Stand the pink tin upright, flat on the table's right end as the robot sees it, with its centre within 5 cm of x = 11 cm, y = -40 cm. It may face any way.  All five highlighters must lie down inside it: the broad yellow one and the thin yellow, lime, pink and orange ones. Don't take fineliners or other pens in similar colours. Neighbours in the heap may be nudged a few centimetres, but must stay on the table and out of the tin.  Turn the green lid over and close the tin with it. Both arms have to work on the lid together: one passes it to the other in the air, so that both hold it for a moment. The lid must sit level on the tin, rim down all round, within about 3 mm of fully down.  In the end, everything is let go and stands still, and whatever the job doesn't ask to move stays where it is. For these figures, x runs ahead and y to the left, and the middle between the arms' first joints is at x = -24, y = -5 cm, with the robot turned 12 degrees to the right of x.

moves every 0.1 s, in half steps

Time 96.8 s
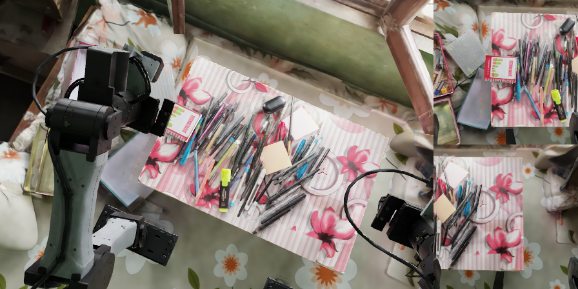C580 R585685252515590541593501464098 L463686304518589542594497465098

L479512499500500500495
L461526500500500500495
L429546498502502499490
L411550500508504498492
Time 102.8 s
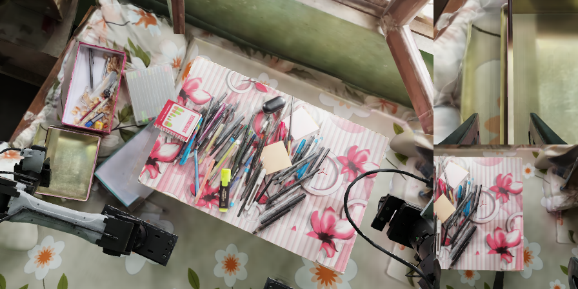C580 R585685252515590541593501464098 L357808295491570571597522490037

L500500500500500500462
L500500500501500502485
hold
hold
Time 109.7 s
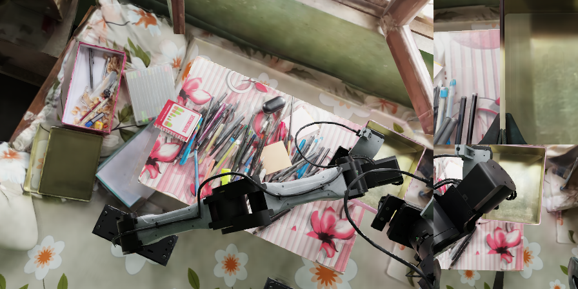C580 R585685252515590541593501464098 L587757288527583549590496457002

L506578507508486506498
L485584522508486506498
L477582531509486502498
L487574538511488495498
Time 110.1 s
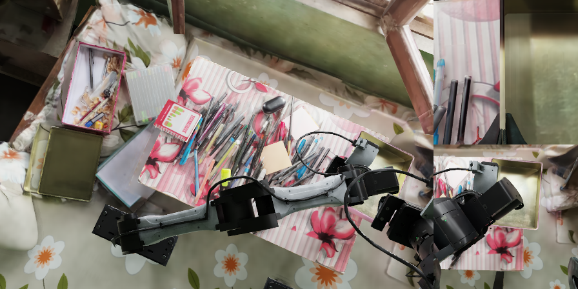C580 R585685252515590541593501464098 L585767285521586547590502457002

L500562539512488489498
L511550541513488486498
L517528541512488484498
L514522540513490486498
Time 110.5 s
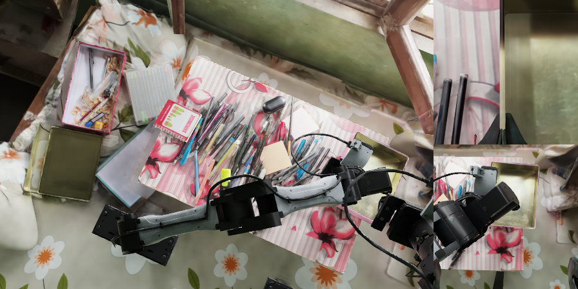C580 R585685252515590541593501464098 L585774285521585548590501457002

L506526538512490491498
L501528535511488495498
L501524535511488495498
L501522535511490495498
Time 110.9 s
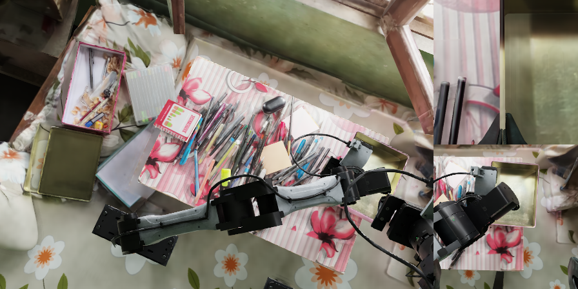C580 R585685252515590541593501464098 L585775287522584549591501458002

L502518531509490496498
L504506524507492494498
L503502512503496497498
hold
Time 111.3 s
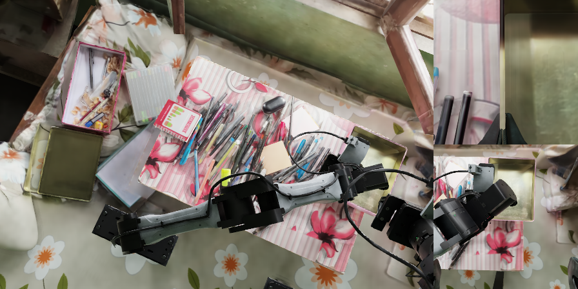C580 R585685252515590541593501464098 L585777290522582552592500462002

hold
hold
L500500500500500500526
L498500501500500500526
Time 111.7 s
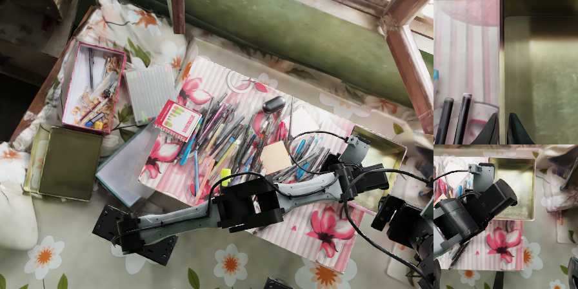C580 R585685252515590541593501464098 L585776291522582553593499462018

L499476496498500501518
L496454493
L497416488
L496384485497502505500
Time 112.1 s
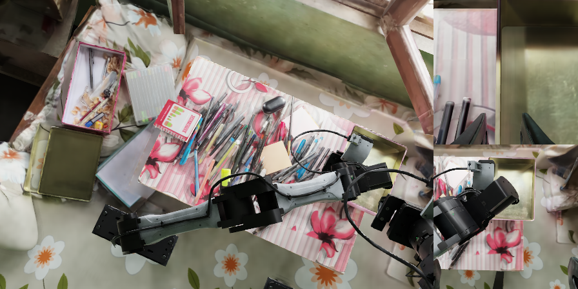C580 R585685252515590541593501464098 L587772291523581554593499463027

L482364486
L467354486497502505500
L416382501498502507500
L377410513497504505500
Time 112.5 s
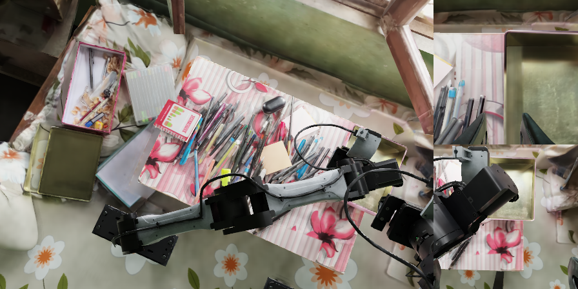C580 R585685252515590541593501464098 L581756291521582554593500464027

L347442530497504505500
L359448545
L375452545499506490500
L382454537499510490500
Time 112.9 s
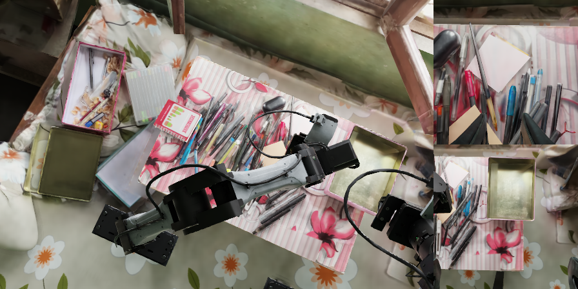C580 R585685252515590541593501464098 L554752299515582554595504468027

R480514509500500500493 L383454528497512490500
R461528516500500500493 L381456529497514490500
R427552529500500500483 L377460528498514492500
R407560541503504497486 L374466525498516492500
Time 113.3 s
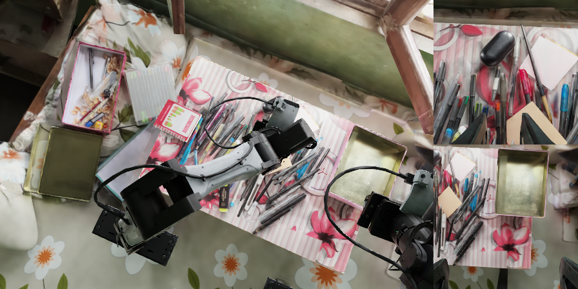C580 R576692255511591539595502468082 L531747307516582555595502469027

R399566549505508497480 L373472521498516494500
R405566554509514496486 L374478516497518495500
R410566559511518495479 L374482514497518497500
R410566561512520497486 L374484510497520497500
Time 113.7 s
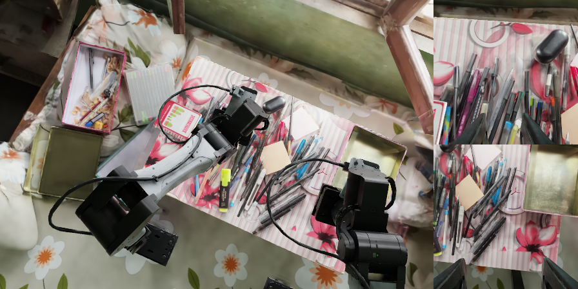C580 R558704260510592537596500472058 L510745312516582555596501471027

R409566563512520497480 L373488506499520496500
R408572566510520497486 L374492502498522494500
R405580562504520499479 L376496501498522494500
R404582560502518501486 L380500498498524494500
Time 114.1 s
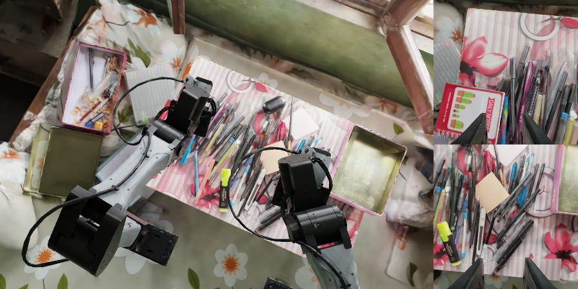C580 R540716268512592536596499471032 L485744317515583554596500473027

R406586558497518503490 L383502495499526496500
R405592554491516504500 L386504492499528496500
R404594550484514508500 L390506490499528496500
R398586552482512511500 L391512485498528494500
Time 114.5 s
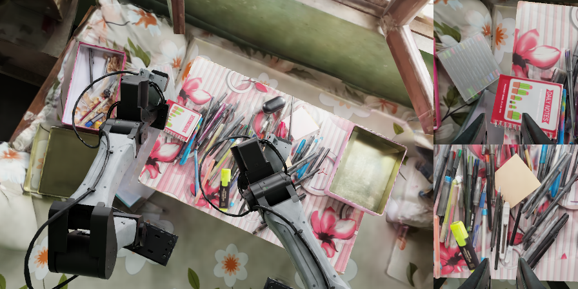C580 R523735277513596525594497466022 L456744322513583555597501475027

R395586548477510516500 L394520474497528495500
R391594541472508518500 L397528471495526497500
R392602530466508519500 L402536466493526498500
R394608522463506518500 L403534468496524499500
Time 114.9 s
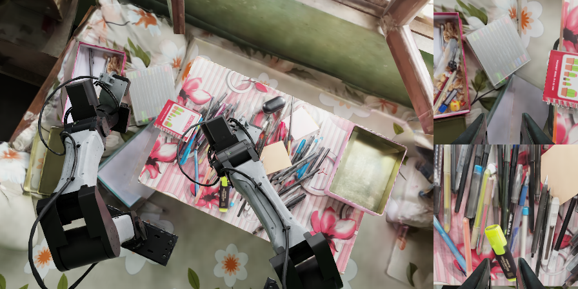C580 R506751286505599512593500463022 L432750319511585551597502476027

R409606509467504515500 L401532470498520501500
R425604499471504510500 L403532470499516502500
R449588488479502506500 L405540463497514505500
R462576487485502504500 L406544458498510507500
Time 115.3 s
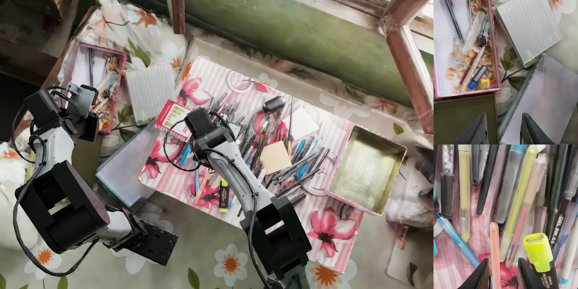C580 R495768288501600500593499462022 L410757314506588547598505479027

R477546490490502503500 L407550454497508511500
R484524494 L407552454498504515500
R489510497 L404556451499502519500
R490506494 L401558447497498521500
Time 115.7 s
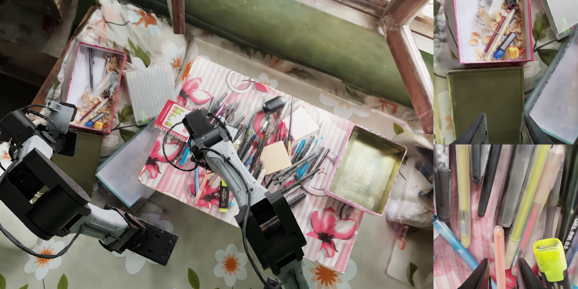C580 R494771288499600498592500461022 L392768304496591542598511485027

R492506492 L401562445496496524500
R494508491 L405564446494496524500
R497510490 L425550458497498521500
R500510492 L440536470498502517500
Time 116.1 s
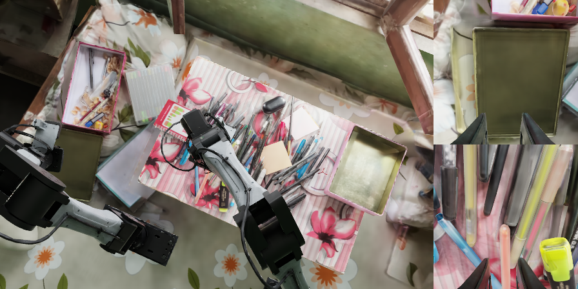C580 R493772288499600498592500461022 L376780294483592535597521492027

R502506493 L467512492503506512500
R503502495 L489500505506508507500
R501498498 L504494509506510500500
R501498498 L512494507505510497500
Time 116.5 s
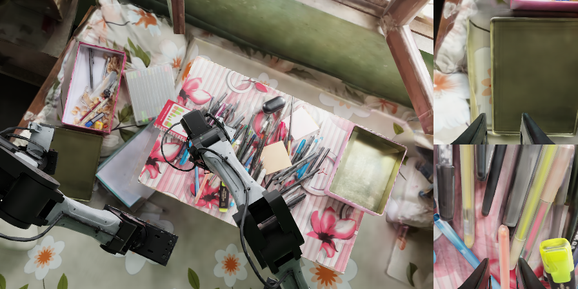C580 R493772288499600498592500461022 L371781293478591535596527492027

R501498498 L518496506505508495500
L520498505505508495500
L519498503505506495500
L519498503505506495500
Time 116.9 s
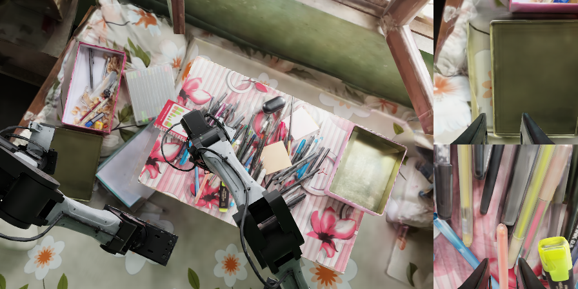C580 R493772287499600497592500461022 L372781294479591536596527490027

L516500500503504495500
L510498499
L504496501
L502496499
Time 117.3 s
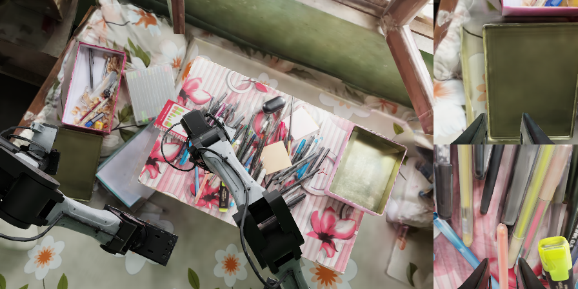C580 R493772287499600497592499461022 L374781294481591537596525489027

L501496498
L499496498
L498496501
hold
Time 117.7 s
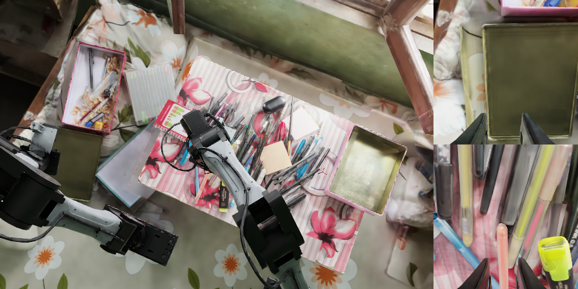C580 R493772287499600497592499461022 L374781294481591538596525489027

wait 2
R496514501
R493528504
R495540503
R495546505
R496538507
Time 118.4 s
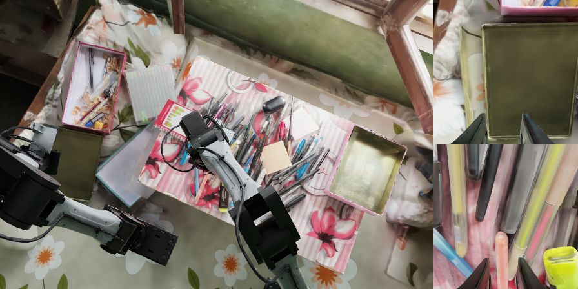C580 R492777287500600496592498462022 L374781294481591537596524489027

R498532507
R499522502
R500516500
R503512497
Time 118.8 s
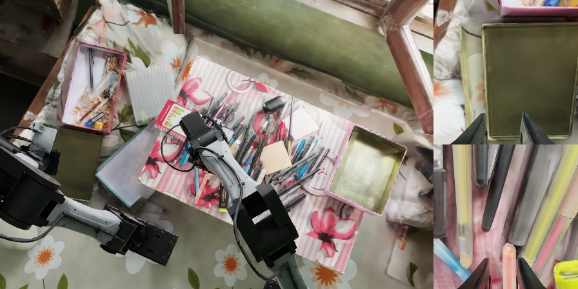C580 R492779288499600497592499462022 L374781294481591537596525489027

R505512495
R505512495
R505512495
R503510497
R501506498
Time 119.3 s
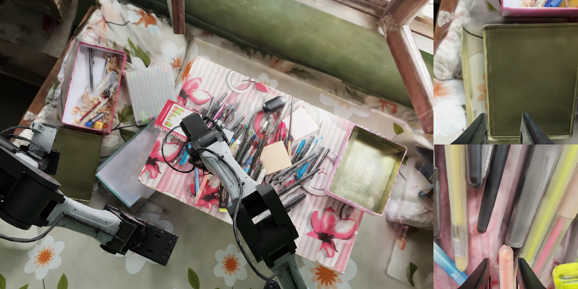C580 R492780288500600497592499462022 L374780294481591538596525489027

R502504499
hold
hold
hold
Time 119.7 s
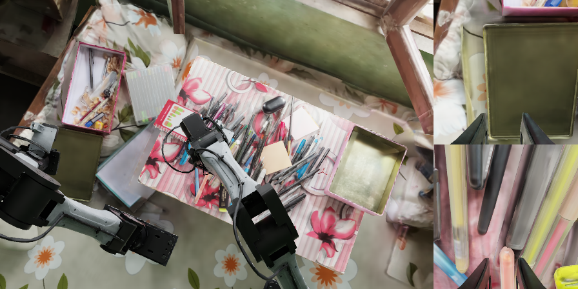C580 R492780288499600497592500461022 L374780294481591537596525489027

R501502498499500498478
R501502498499500498478
R502500499500500500492
R500500500500500500492
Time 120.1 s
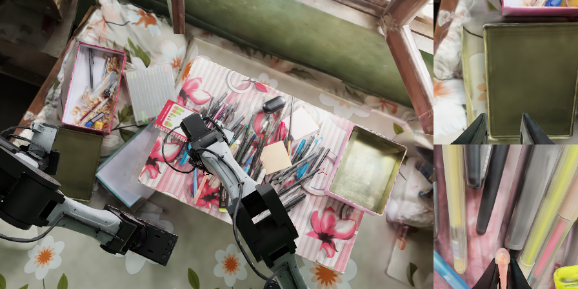C580 R492781288499600497592499461009 L374780294481591537596525489027

R500500500500500500492
R500478500
R500456500
R518432504
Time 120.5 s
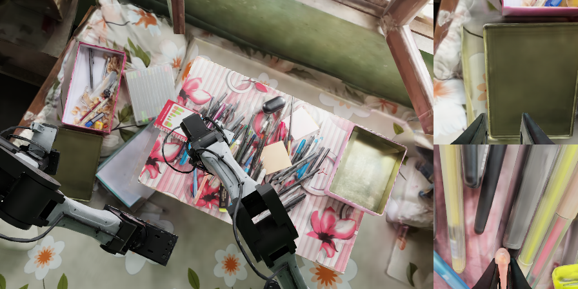C580 R492781287500600497592499461009 L374780294481591537596525489027

R535410507
R573394518
R606386524507500504492
R636398522507500502492
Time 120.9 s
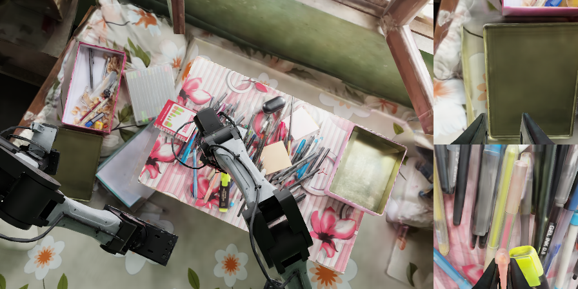C580 R500772287500600496592498460009 L374780294481591537596525489027

R643410518
R638426514504492501492
R635434512502490501492
R639444511504488501492
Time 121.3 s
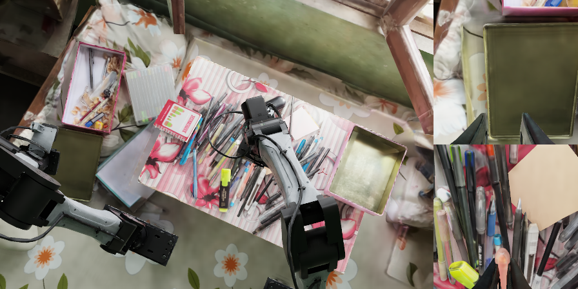C580 R523764290499600495590499457009 L374780294481591537596525489027

R642450513504490501492
R643458510504490501492
R642462513506488500492
R640464513506488500492
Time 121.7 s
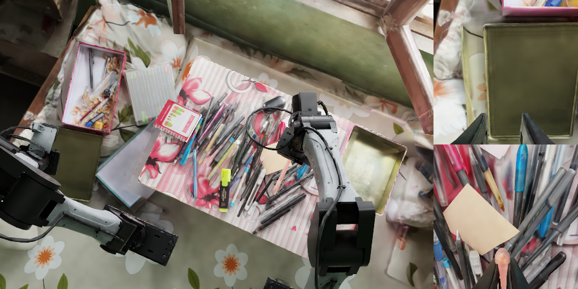C580 R550762292498600494590499455009 L374780294481591537596525489027

R641464517508488500492
R642464521508488498492
R642470523506488498492
R643482516502488499492
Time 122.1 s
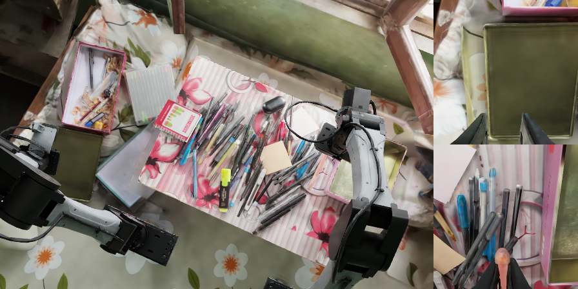C580 R574758295498600498589501455009 L374780294481591537596525489027

R643490510500490500492
R632500505498490501492
R621508505498490501492
R573536504498490501492
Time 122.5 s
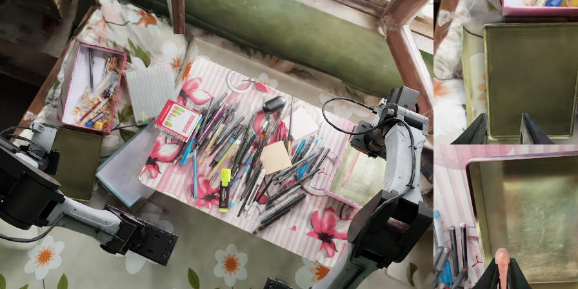C580 R595761297498600498589501455009 L374780294481591537596525489027

R533560502498490501492
R504572501500490500492
R496576507503492497492
R500566515505494497492
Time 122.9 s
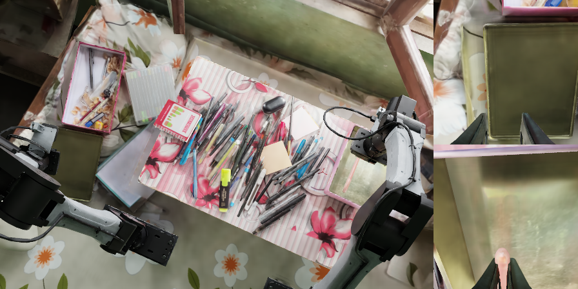C580 R597774294496600494590501456009 L374780294481591537596525489027

R505556519507494496492
R509530520509494496492
R508512516507496496492
R508498514505496497492
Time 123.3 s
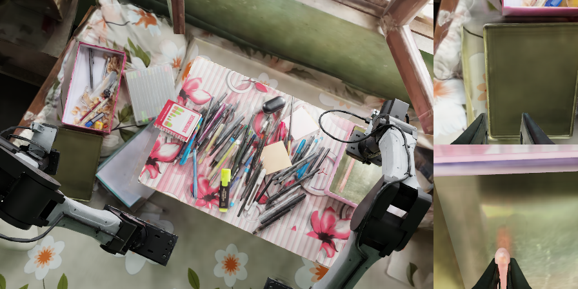C580 R597780295497600495590501457009 L374780294481591537596525489027

R505494511503496497492
R505494511
R505494511
R504494509
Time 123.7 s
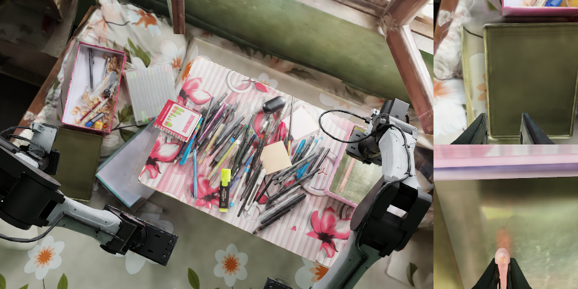C580 R597780295497600495591501458009 L374780294481591537596525489027

R504494509
R504494507
R502494506
hold
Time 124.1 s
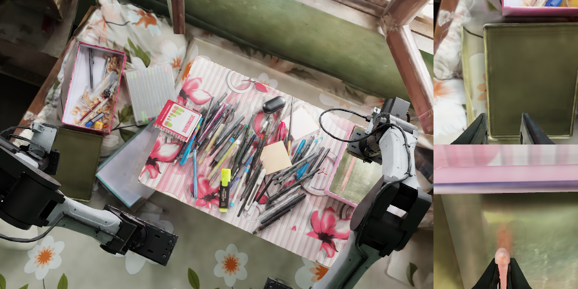C580 R597779296498600497591500459009 L374780294481591537596525489027

hold
hold
R500498500500500500514
R500498500500500500514
R500476500500500500512
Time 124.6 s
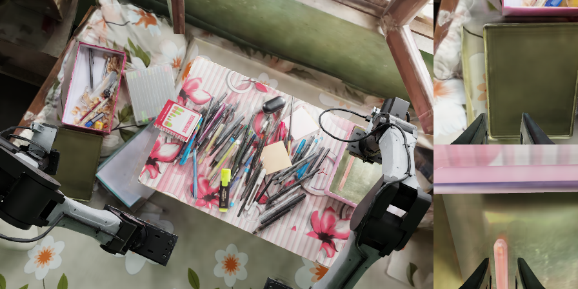C580 R597779296498600497591500459021 L374780294481591537596525489027

R500454500
R493414498
R485380491
R446378477502500499506
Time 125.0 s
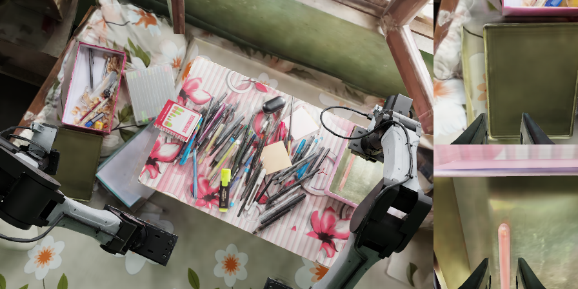C580 R596772296498600496591500459023 L374780294481591537596525489027

R412392465504502499506
R381428446502502499508
R366462440501504502505
R371480443502504501508
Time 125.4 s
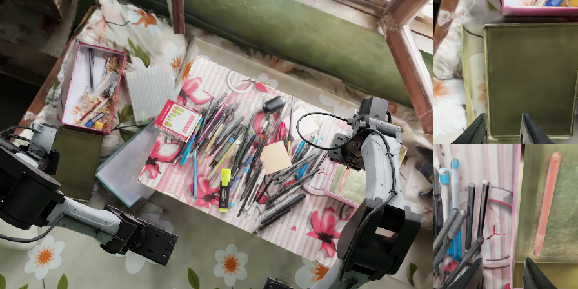C580 R576762287498600493593500464033 L374780294481591537596525489027

R380484451506506500506
R383482456510504499500
R382482459510500499500
R379488455510496499500
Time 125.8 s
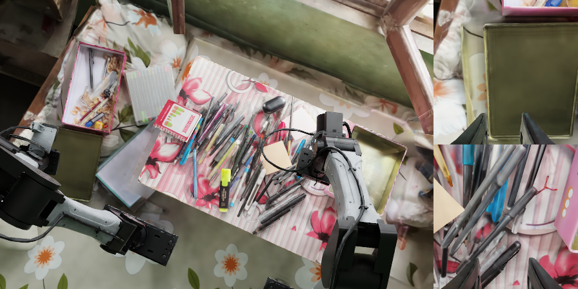C580 R556762278499600493595499469037 L374780294481591537596525489027

R380492453511494501500
R381496446509492502500
R381498448509492502500
R381498448507490502500
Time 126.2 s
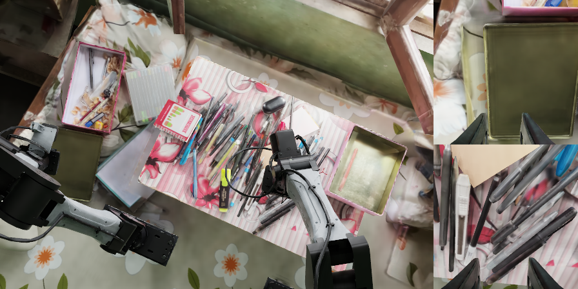C580 R534763268501600494598498480037 L374780294481591537596525489027

R381500448507490502500
R381502446507492502500
R380504445507492504500
R392518458505496505500
